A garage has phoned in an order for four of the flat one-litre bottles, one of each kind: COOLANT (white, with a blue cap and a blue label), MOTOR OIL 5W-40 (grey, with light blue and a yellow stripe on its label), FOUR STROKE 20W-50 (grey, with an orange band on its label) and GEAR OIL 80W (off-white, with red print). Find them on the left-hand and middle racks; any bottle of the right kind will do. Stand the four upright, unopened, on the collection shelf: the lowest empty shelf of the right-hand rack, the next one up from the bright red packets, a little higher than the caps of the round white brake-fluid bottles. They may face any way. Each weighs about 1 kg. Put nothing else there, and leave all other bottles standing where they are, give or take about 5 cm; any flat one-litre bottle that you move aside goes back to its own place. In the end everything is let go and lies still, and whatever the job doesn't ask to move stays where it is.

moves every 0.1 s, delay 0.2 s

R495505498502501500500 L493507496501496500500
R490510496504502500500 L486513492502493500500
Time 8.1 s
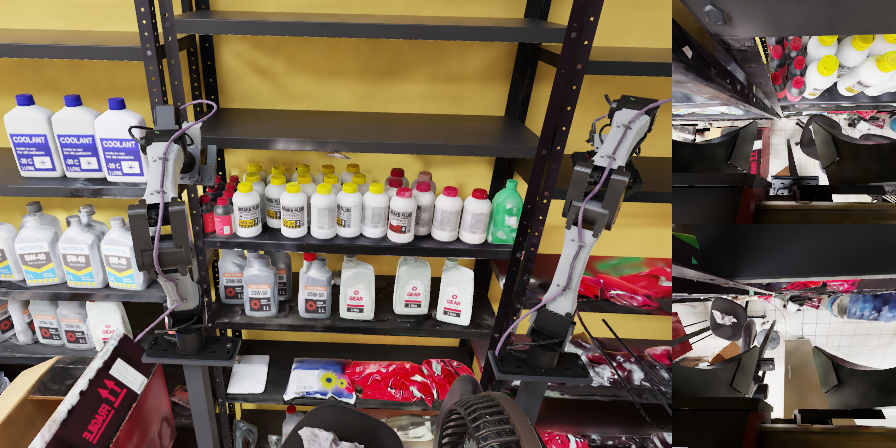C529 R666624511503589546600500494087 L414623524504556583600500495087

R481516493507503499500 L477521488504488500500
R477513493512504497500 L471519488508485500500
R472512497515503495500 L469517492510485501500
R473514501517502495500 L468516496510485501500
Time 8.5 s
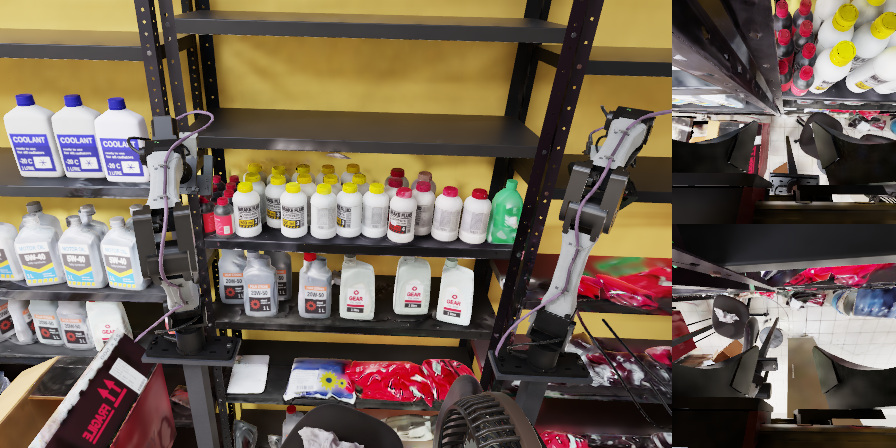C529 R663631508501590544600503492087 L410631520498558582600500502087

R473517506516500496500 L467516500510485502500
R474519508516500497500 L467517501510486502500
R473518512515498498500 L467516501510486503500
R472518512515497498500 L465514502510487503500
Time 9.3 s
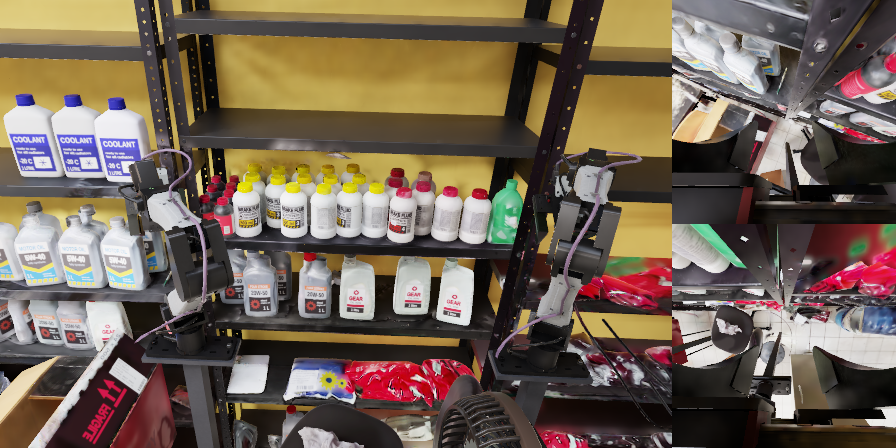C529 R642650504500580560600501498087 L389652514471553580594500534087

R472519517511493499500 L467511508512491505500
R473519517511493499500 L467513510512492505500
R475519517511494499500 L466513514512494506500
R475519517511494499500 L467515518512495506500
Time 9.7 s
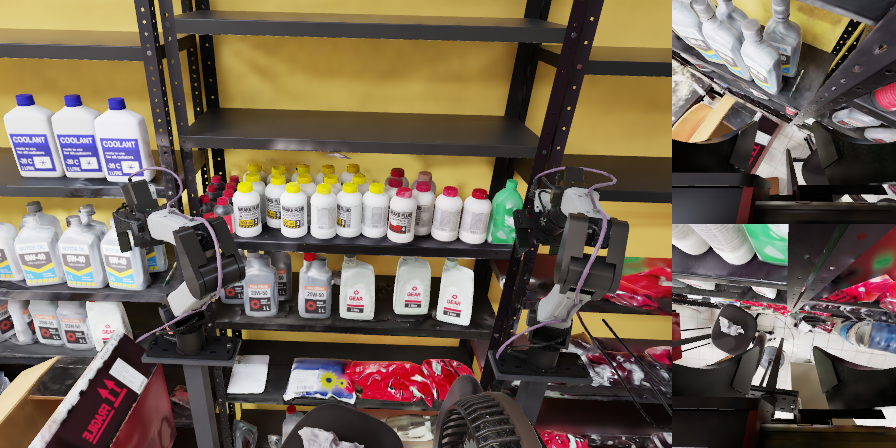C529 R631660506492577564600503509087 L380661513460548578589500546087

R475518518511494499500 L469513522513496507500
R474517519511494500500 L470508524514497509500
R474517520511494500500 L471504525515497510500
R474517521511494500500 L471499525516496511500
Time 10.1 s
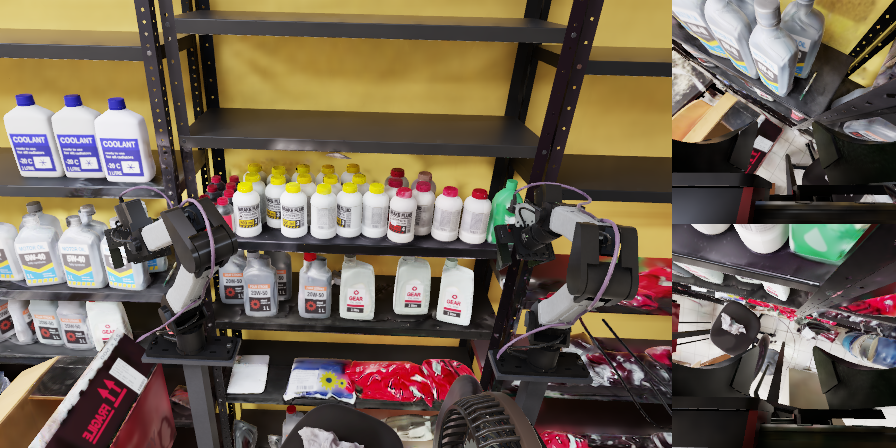C529 R620671508484574565598503520087 L371673515455546576586499551087

R473518521511494501500 L473497524517496511500
R473519521511495501500 L475497523517496511500
R472519520511496501500 L479495521517495512500
R471517521511496502500 L482494520516495512500
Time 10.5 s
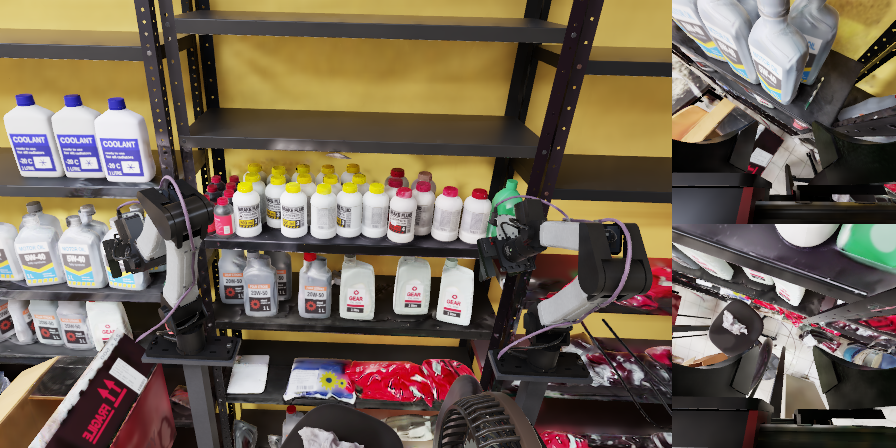C529 R610681510477572566595503531087 L365682521452540578585498553087

R471516522512496502500 L486491519516495512500
R471515523512497503500 L489489519516495512500
R469514523513497503500 L492487515515495511500
R468513523513497504500 L493486511513495510500
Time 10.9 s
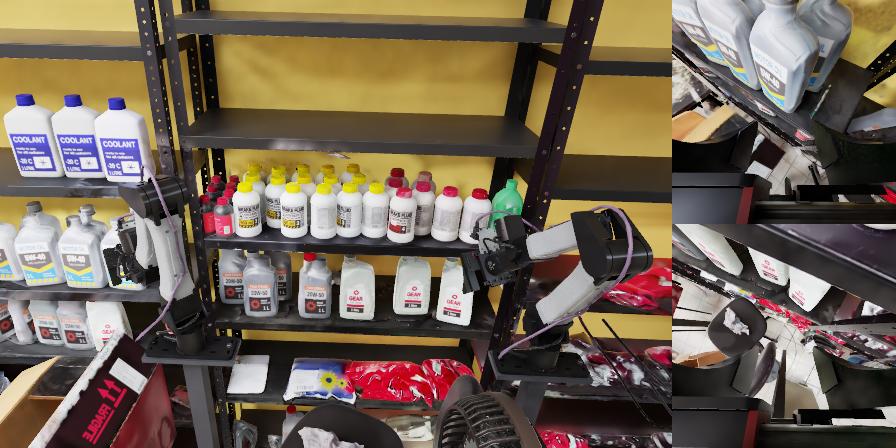C529 R600691511470570565592502539087 L361689525448532579583499555087

R467512523514498505500 L493482507511496508500
R467511523514499505500 L494482505509497506500
R466509524515499506500 L496485502507498504500
R465508525515499506500 L498490501505498503500
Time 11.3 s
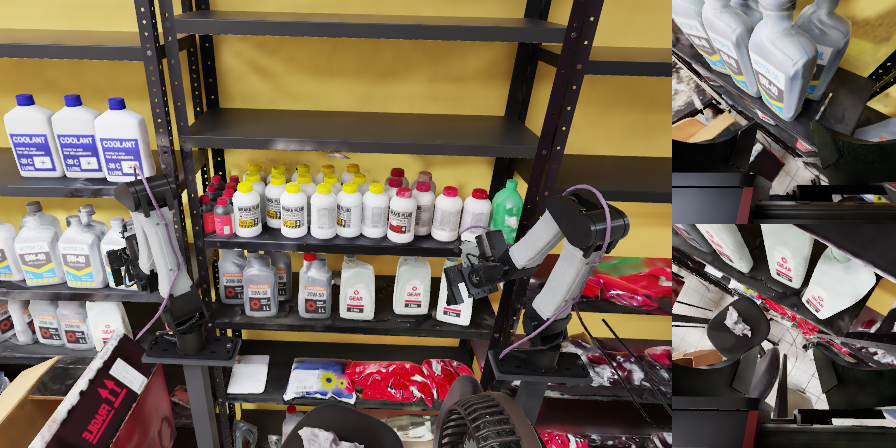C529 R590702512465569564589502546087 L360689528444522580582500557087

R464507525515500507500 L499494500503498502500
R463507524515500507500 L499497500503498501500
R462505527516501508500 L500498500
R460502531517501509500
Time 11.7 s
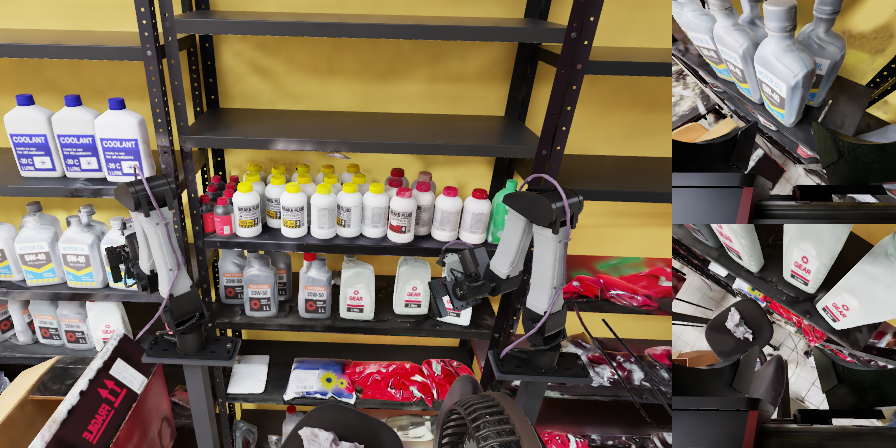C529 R581713513461566564586501551087 L359686529443517580581501558087

R457500534517501510500
R457501533517501511500
R458503531516502511500
R459505529515502510500
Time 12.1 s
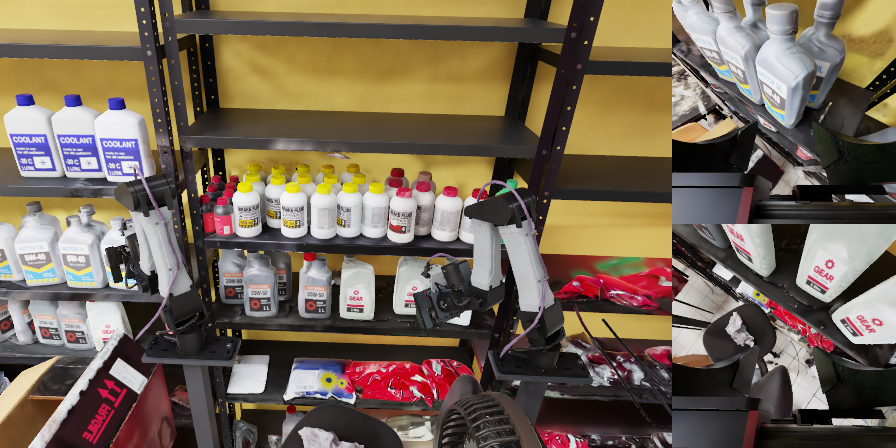C529 R570722516457561566584500555087 L359686529442516580581500559087

R460504530514502510500
R461503532514502510500
R473497525511503508500
R477497524510502508500
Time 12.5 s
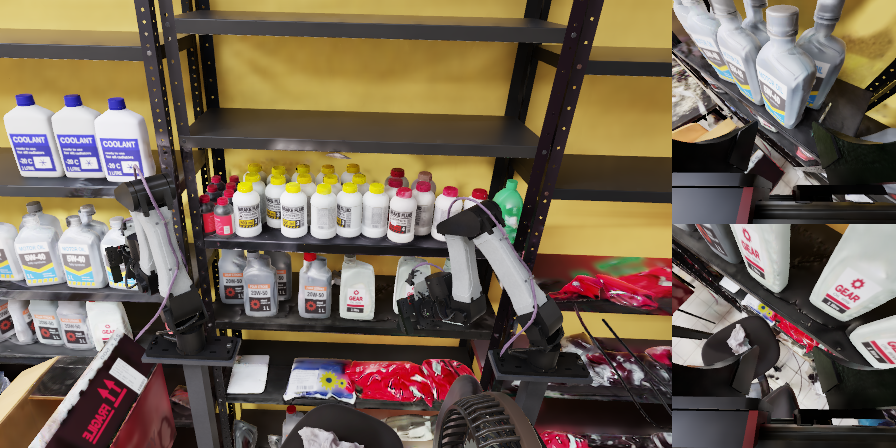C529 R558729521452552570582499557087 L359686529441515580581500559087

R479496523509502507500
R478499524509501507500
R483498518507501505500
R486496515506501505500
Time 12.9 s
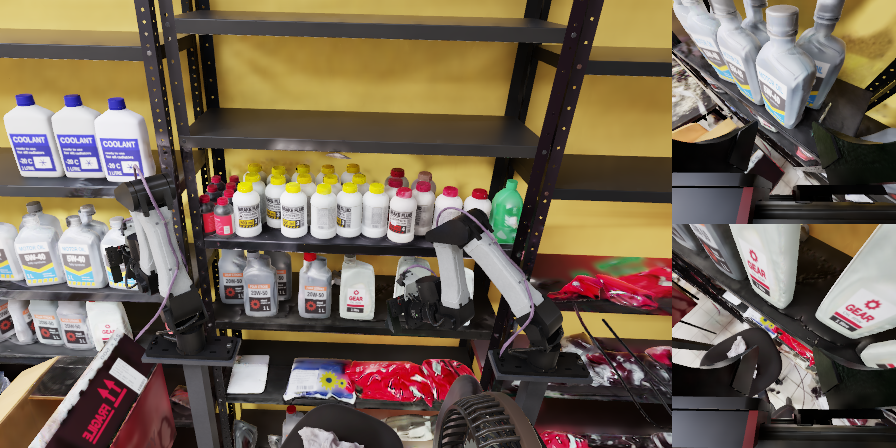C529 R551731527450545574582500557087 L359686529441516580581500559087

R487495515506501504500
R487495515506500504500
R488496513506500504500
R490497511506500504500
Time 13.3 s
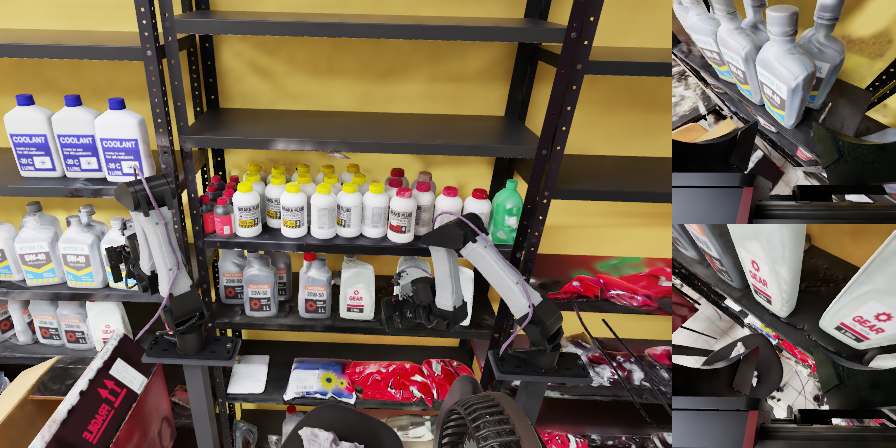C529 R547732531448542575582500557087 L359686529441516580581500559087

R490497511505500504500
R489496512506500504500
R489494512506499504500
R491494509505499503500
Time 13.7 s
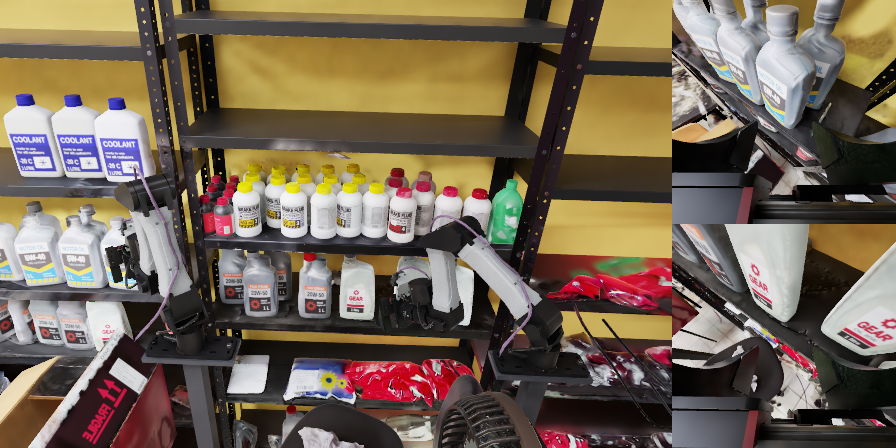C529 R545734533448540575582501557087 L359686529441516580581500559087

R494494506504499502500
R495493505504499502500
R495493505504499502500
R495493505504499502500
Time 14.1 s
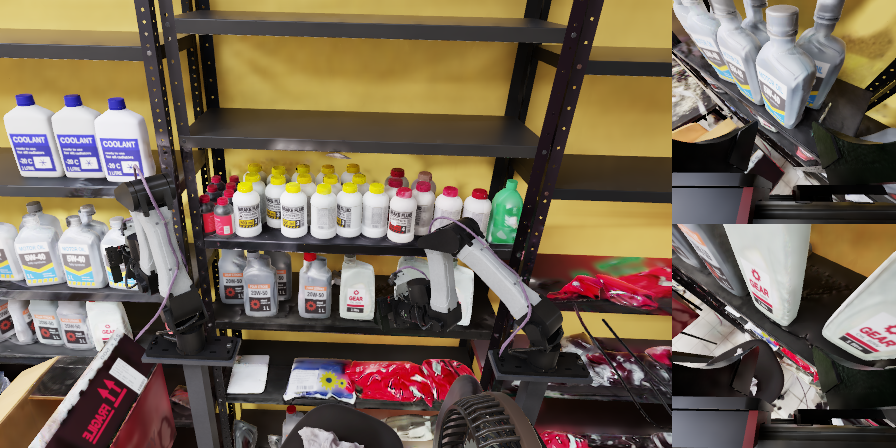C529 R544734534447538576582501557087 L359686529441516580581500559087

R494493505504499502500
R495494505504500502500
R497496503
hold
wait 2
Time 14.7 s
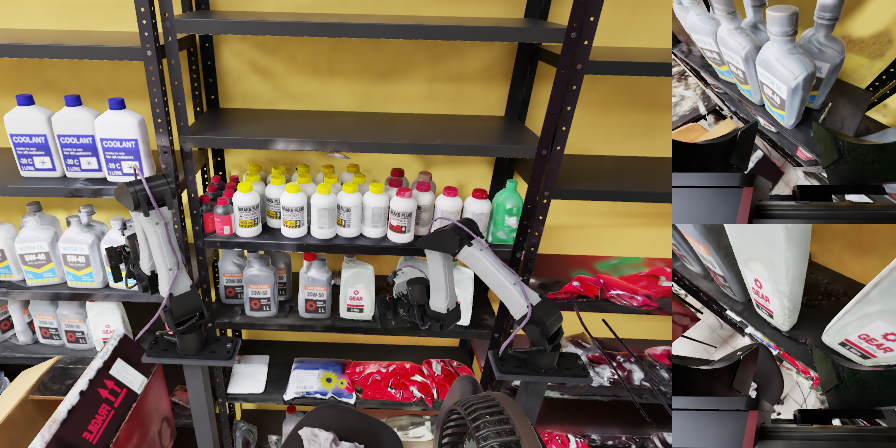C529 R543732535446535577582500557087 L359686529441516580581500559087

hold
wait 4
R495501509501499501500 L498501508500498500500
R490500517503497502500 L496502515501496501500
R486499524505495504500 L492502522501493501500
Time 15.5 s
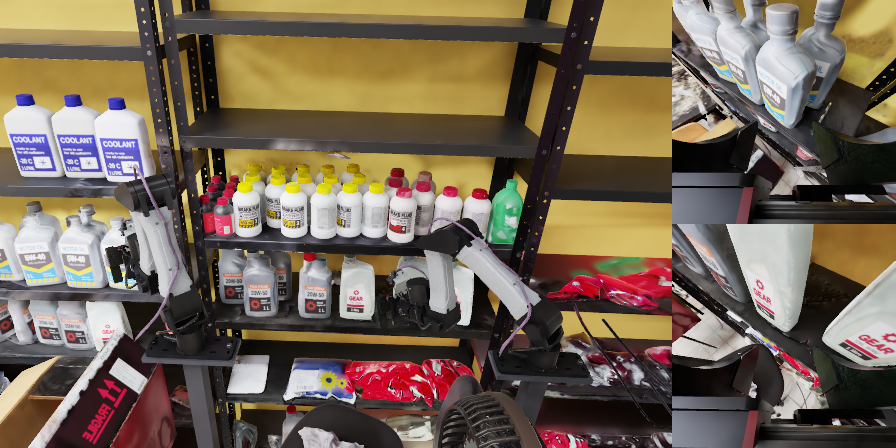C529 R542732535446534577582500558087 L360686529442516580581500559087

R485500524505494504500 L486497525503490502500
R486501525505493504500 L482492525505488503500
R485500524505492504500 L481493523505487503500
R481498523506489505500 L479496520505484502500
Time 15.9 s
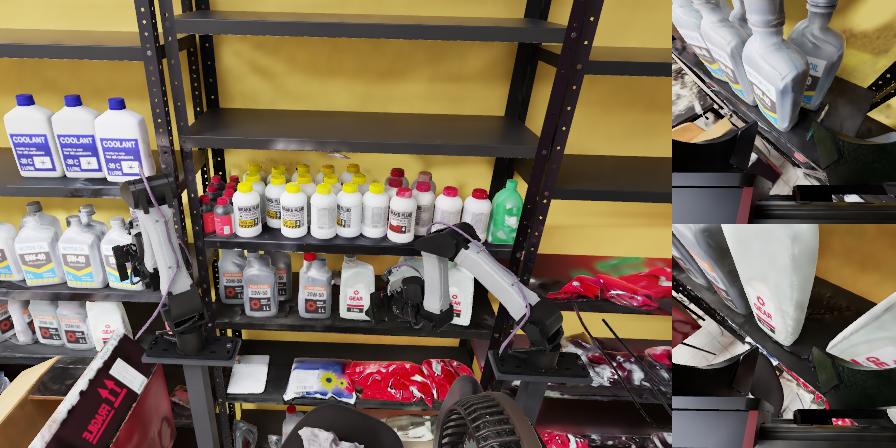C529 R537732542443527578581500559087 L360689535440517578579501561087

R479498520506486505500 L477495518505483502500
R479499516505483505500 L474494515505482502500
R480499511504480504500 L471495512504481502500
R481499507503479504500 L470496510503483502500
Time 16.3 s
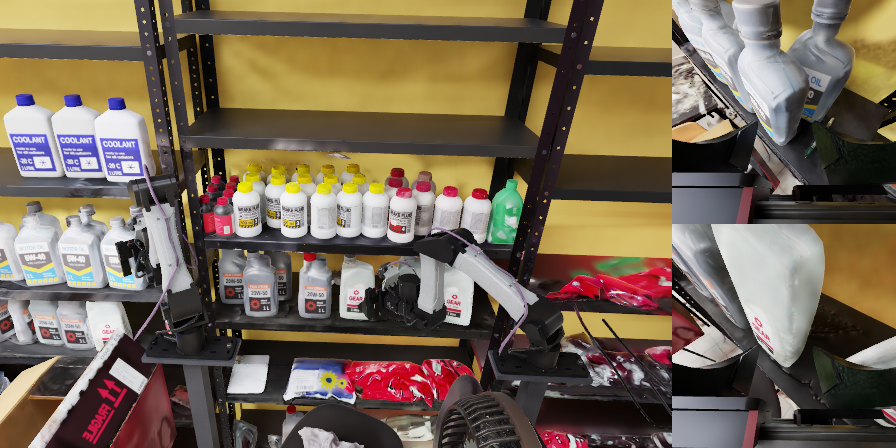C529 R531732550436518575576500565087 L356689543432514572572501569087

R482500503502480503500 L472497508503486502500
R485503499501483502500 L477497505502489501500
R488505496500484500500 L480497504502491501500
R491506496499485500500 L482496503502492501500
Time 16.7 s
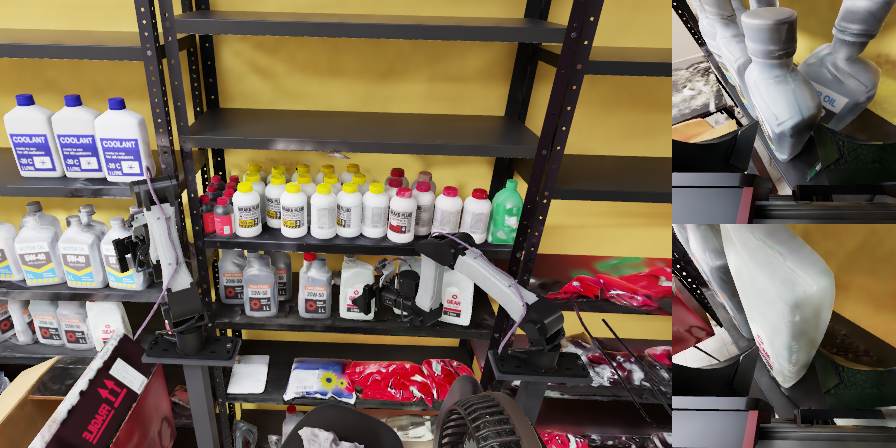C529 R525730555425510565565500576087 L349689546423511562563502578087

R494506498498486500500 L483496504503493501500
R496507499498487499500 L484497504502494500500
R495509497497484499500 L487496503502495500500
R494511496497481499500 L489496502502496500500
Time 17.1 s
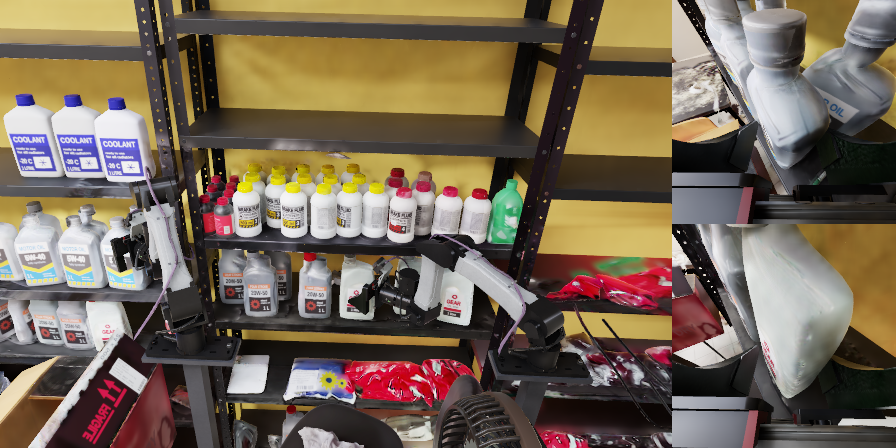C529 R522729555417506556556500583087 L346689547420511559559502581087

R495511495497480499500 L491496500502497500500
R497512494496480499500 L491496501503497501500
R499512493495485498500 L491496501503497501500
R500512492495489498500 L491495501503497501500
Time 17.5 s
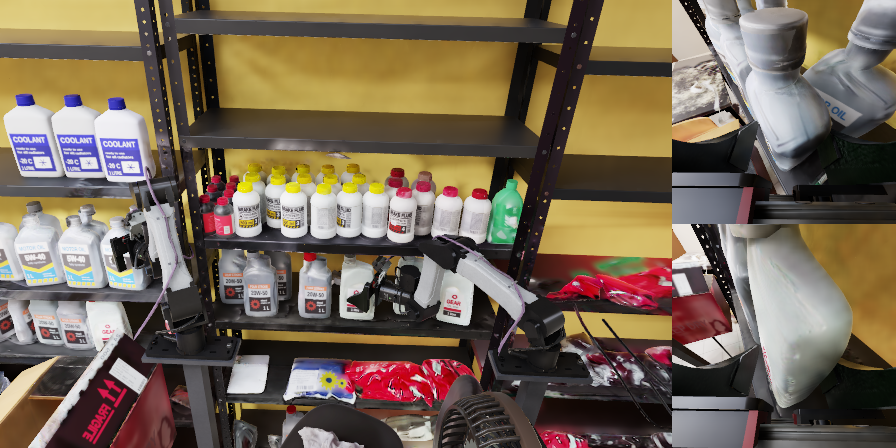C529 R519728556410502544544499590087 L346690548419511558558502581087

R501513492494492498500 L492493501503497501500
R501512493495494498500 L494493500503498501500
R502511496495496498500 L497495500
R503510497495497497500 L499497500
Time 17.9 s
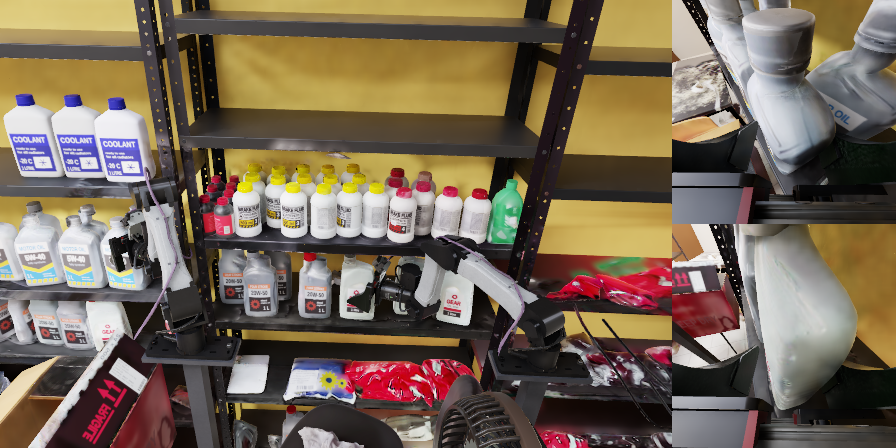C529 R519728555407502537537498593087 L344690548418510556557502582087

R503508498495498498500 L499497500
R503506499496499498500 L499497500
R502503500 L499497500
L499497500
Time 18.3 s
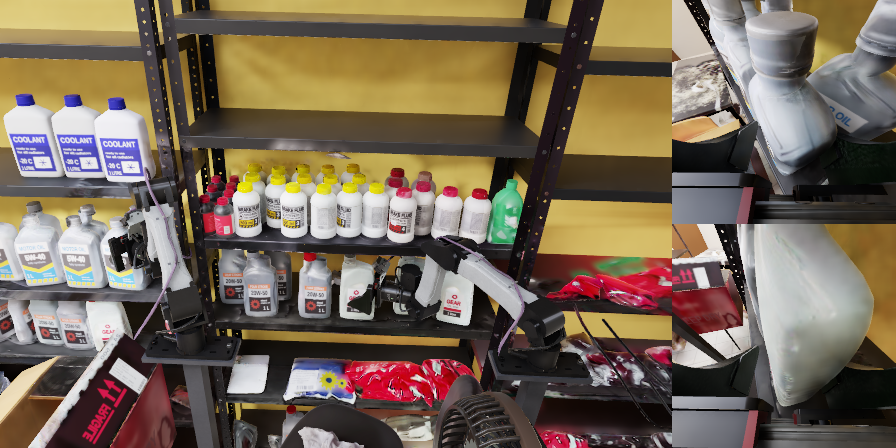C529 R519731554406504534534501594087 L344689548418510556556501583087

L499497500
R499498501 L499497500
R499497501 L499497500
R499497501 L499497500
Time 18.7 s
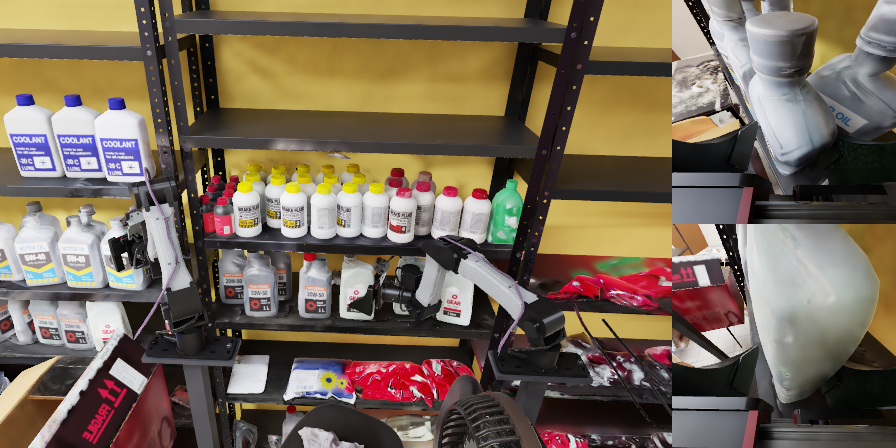C529 R520732554406506533534502594087 L344689548418510556556501583087

R499497501 L499497500
R499497501 L499497500
R499497501 L499498500
R500497501 L499498500
R500497501 L499498500
R499497501
R499497501
R499498501
R500498501
R500497501
R500498501
R500498501501500501460 L500499500500500500460
R500498501501500501460 L500499500500500500460
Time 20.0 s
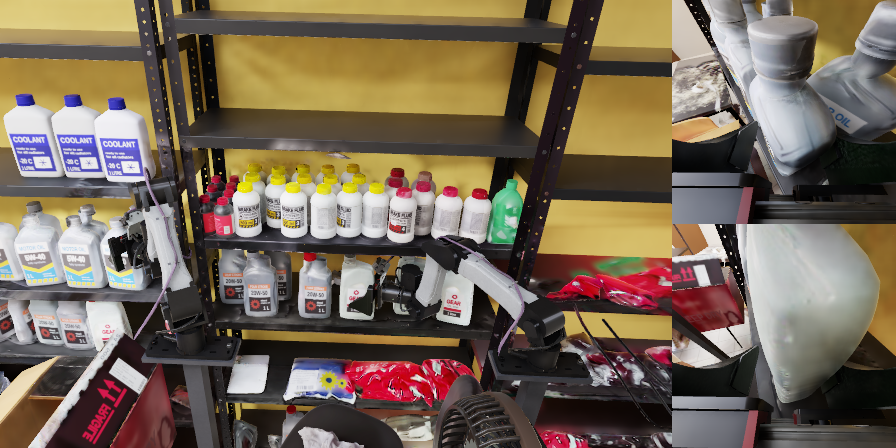C529 R520732554406506533534502594087 L344689548418509556556501583087

R500498501501500501460 L499499499500499500460
R498498499501499501460 L500499500500499500460
R498498498501499501460 L500499500500499500460
R498498499501499501460
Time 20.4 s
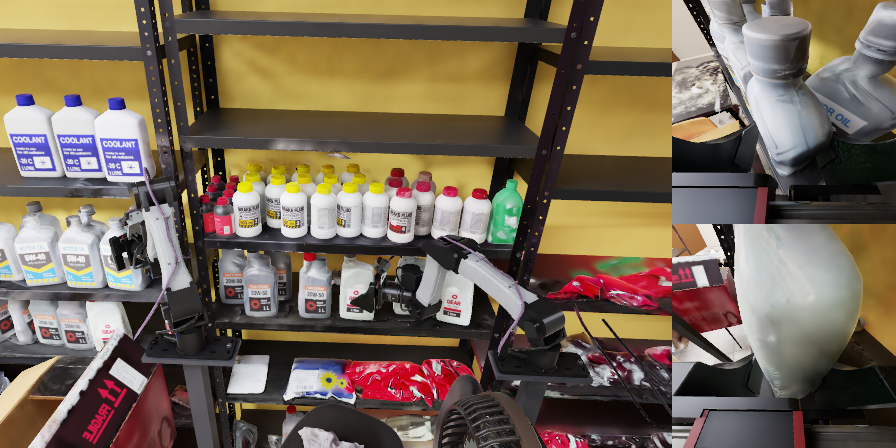C529 R520732554406506534535503594061 L344689548418509556557501582079

R498498499
R499498499
R499498500
R499498500
R499498499
R499498500
R499498500
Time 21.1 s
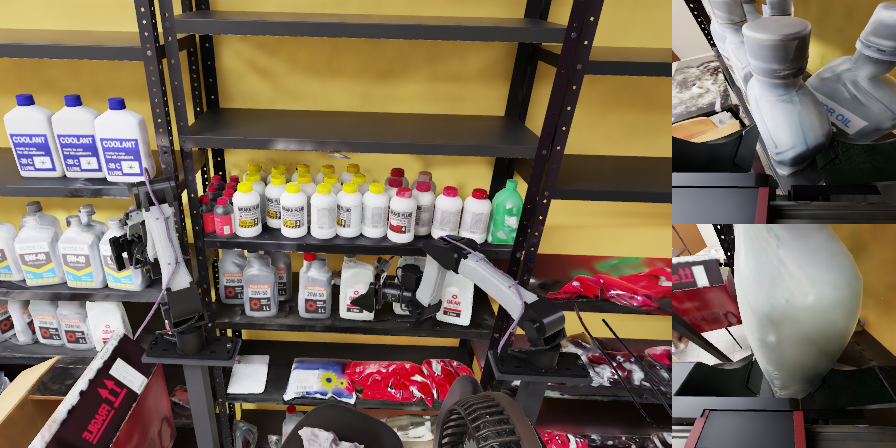C529 R520732554406506534534503594061 L344689548418509556556501583078

R499498500
R499498500
R499498500
R499498500
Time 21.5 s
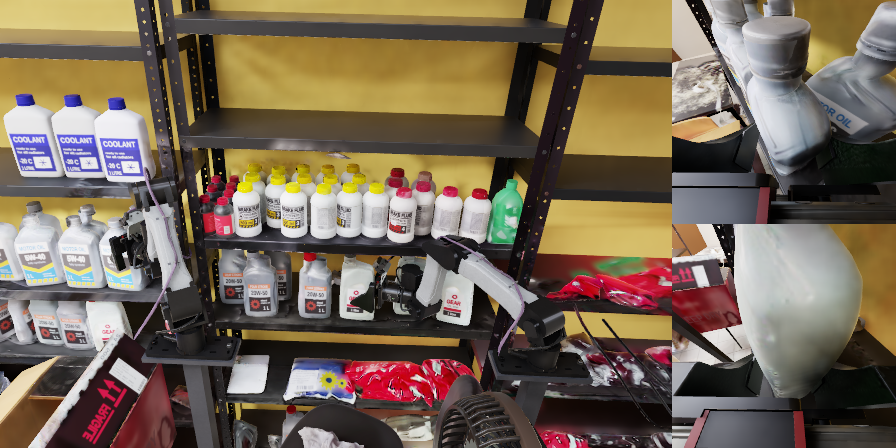C529 R520732554406506534534503594061 L343689548417509555556501583078

hold
R500498501
R500498501
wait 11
L503500501500507500490
L505500501500514500490
L507500501500521500490
L511500501500527500490
L514500503500529500490
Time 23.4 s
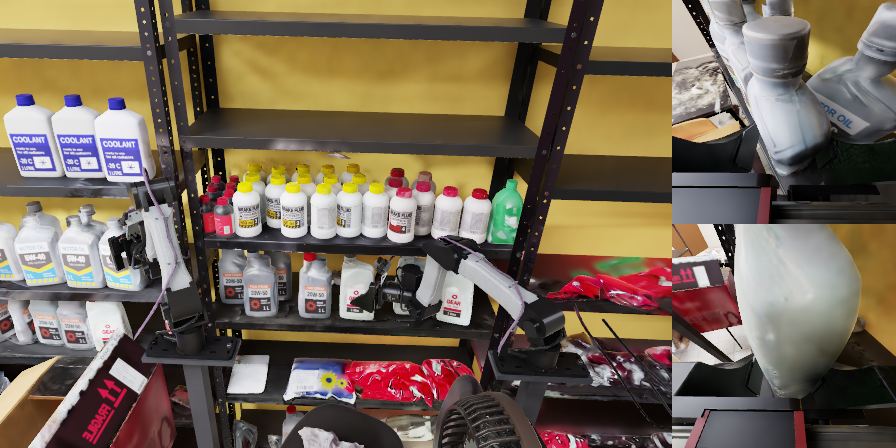C529 R520732554406506534534503594060 L343689548419509558559501581077

L516500505500530500490
L517501506500524500490
L518501507500519500490
L519501508500514500490
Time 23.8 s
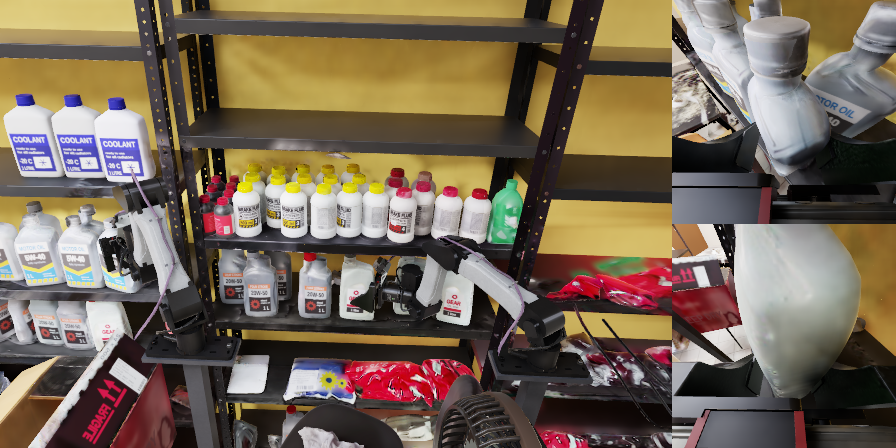C529 R520732554406506534534503594060 L342689547432510573573500568077

L519501507500512500490
L518501507500511500490
L517501506500510500490
L516501506500509500490
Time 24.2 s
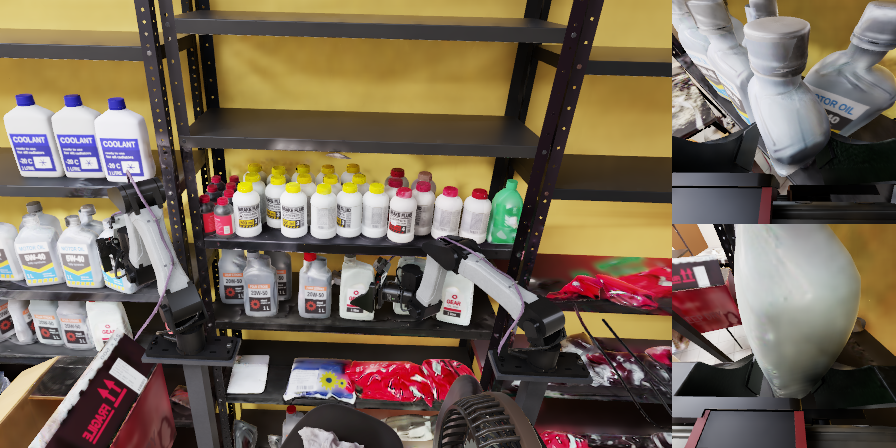C529 R520732554406506534534503594060 L341689546436510576576500564077

L515501506500508499490
L513500505501507499490
L510500505501505499490
L507500504501503498490
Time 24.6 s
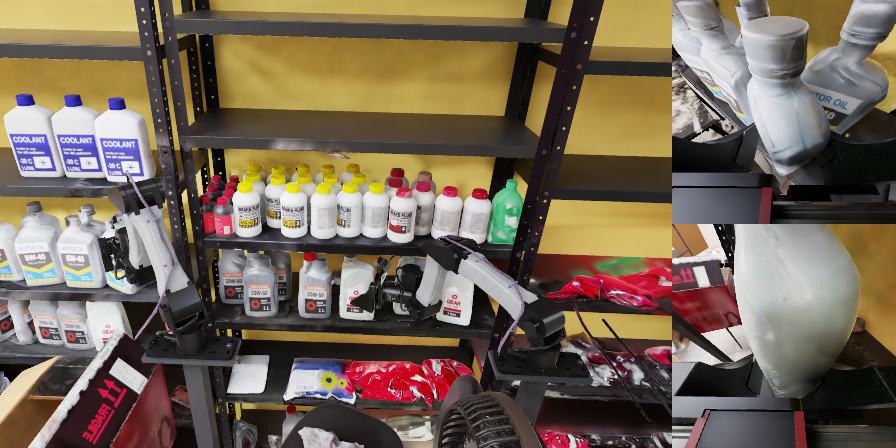C529 R520732554406506534534503594060 L343689547440510579580502561077

L504500503
L502500502
L502500501
hold
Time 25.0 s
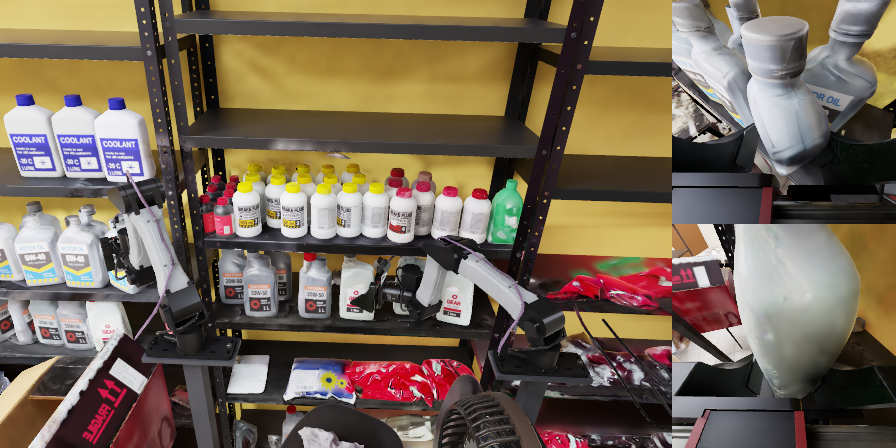C529 R520732554406506534534503594060 L345689548443510581582502558076

hold
hold
hold
hold
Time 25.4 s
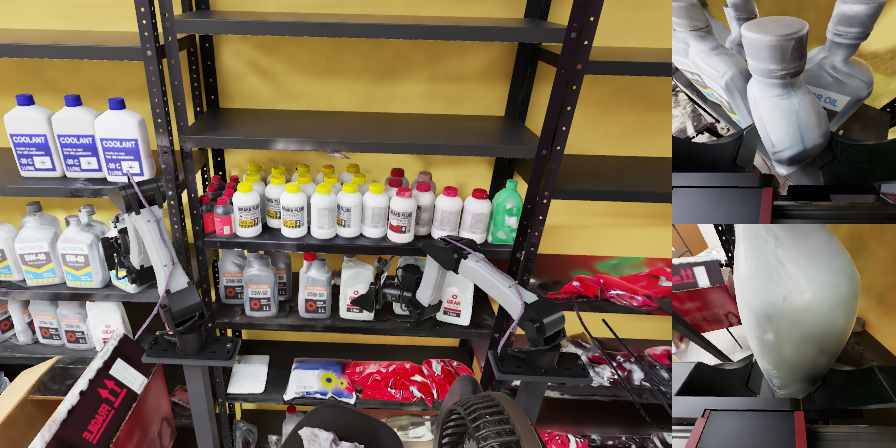C529 R520732554406506534534503594060 L345689548443510582582501557076

L498501499500496500514
L498501499500494500512
L495501497500486500510
L488502492498478502500
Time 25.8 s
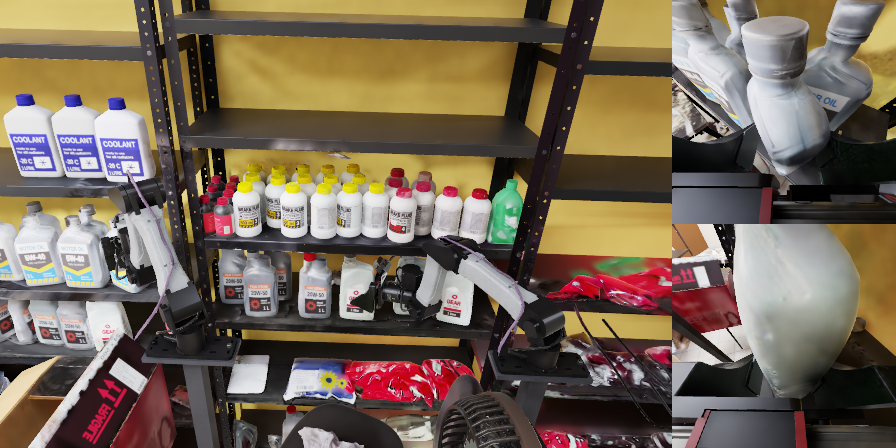C529 R520732554406506534534503594060 L346689549443509582582499557081

L485504489497473503500
L483504487496471503500
L482504487495477503500
L480504487495482503500
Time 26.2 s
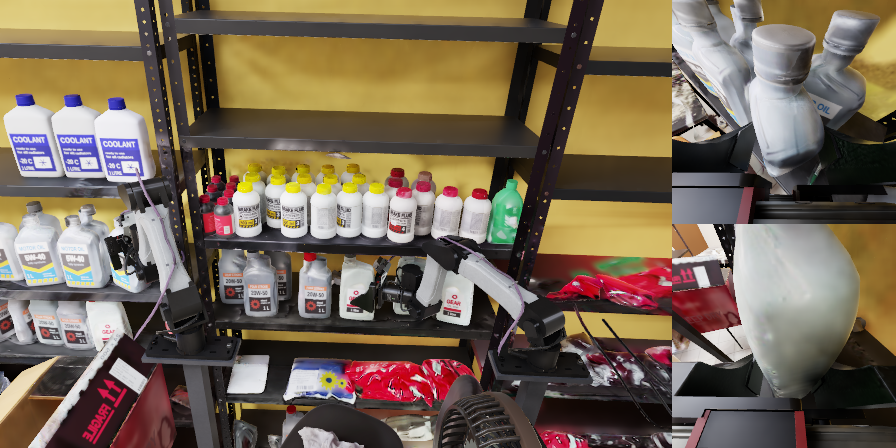C529 R520732554406506534534503594060 L348688550433509574574495567087

L480505487494487504500
L482505488494490504500
L483505489493491504500
L483505489493491504500
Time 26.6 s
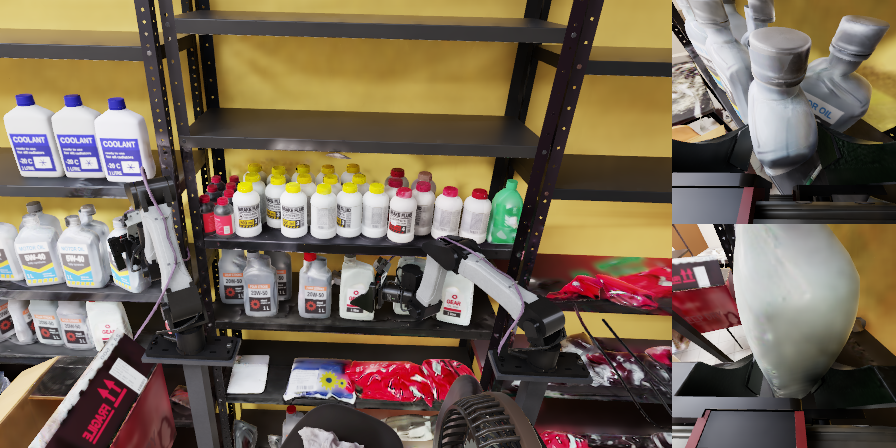C529 R520732554406506534534503594060 L348688550427508568568494573087

L484506489493491504500
L487508489493493503500
L491509490494495502500
L496509493495497501500
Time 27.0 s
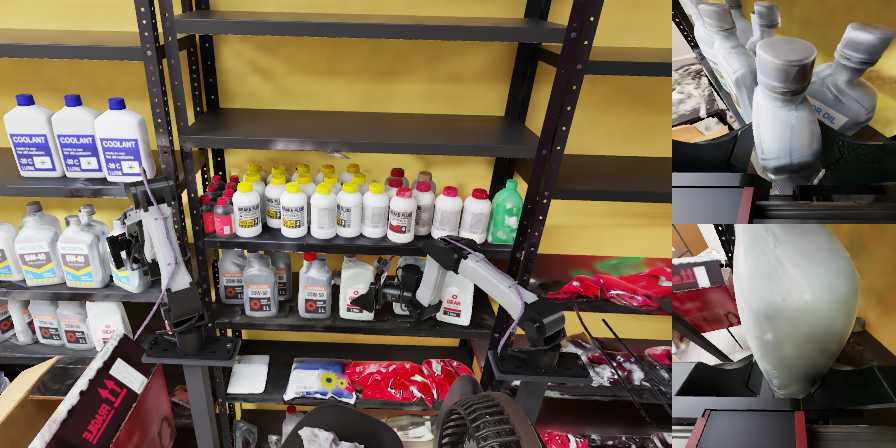C529 R520732554406506534534503594060 L346687549424507565565496576087

L497508496497499500500
L499507497
L499506498
L500506499
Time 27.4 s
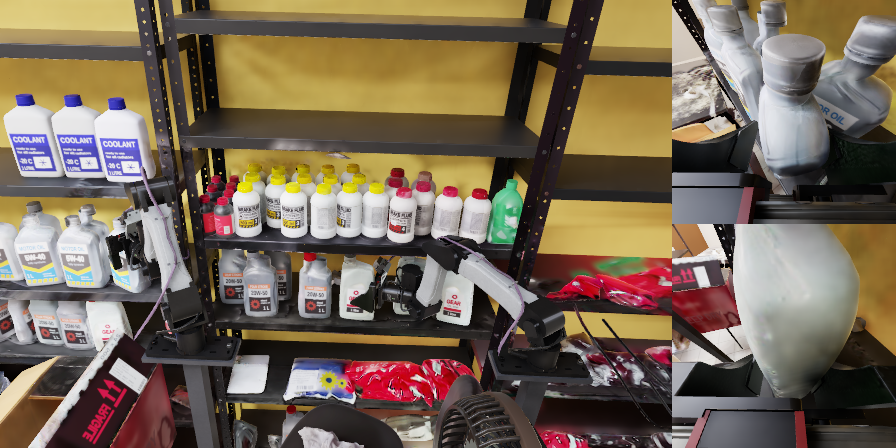C529 R520732554406506534534503594060 L344687548422508562562500578087

L501506500
L502504501
L502502501
L502500501
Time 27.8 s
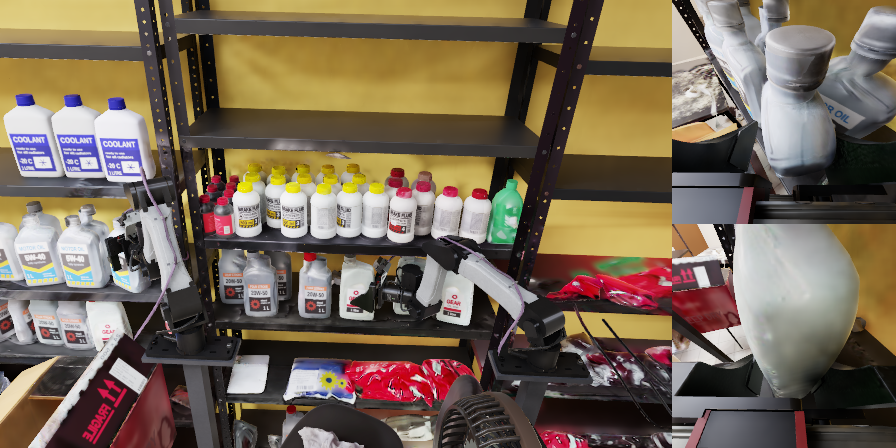C529 R520732554406506534534503594060 L344688547422509561562501579087

L501500501
L501500501501500500460
L501500501501500500460
L499500499500499500460
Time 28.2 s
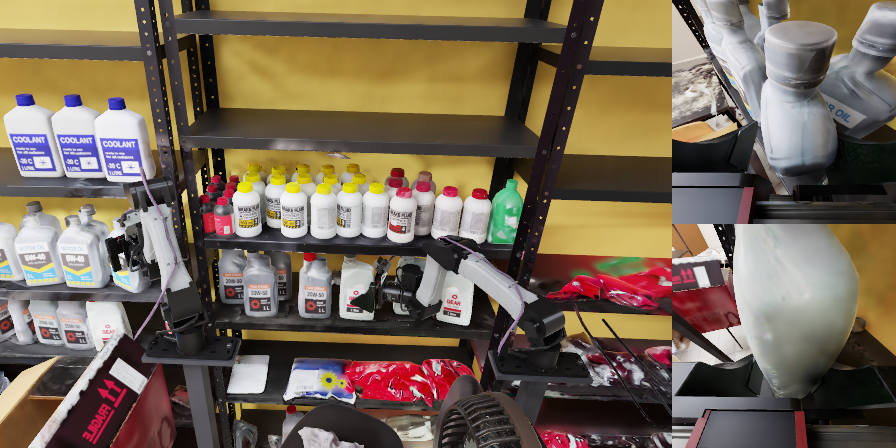C529 R520732554406506534534503594060 L344689547422509562562501578079

L498500498500498500460
L498500498500498500460
L498500498500498500460
L498500498
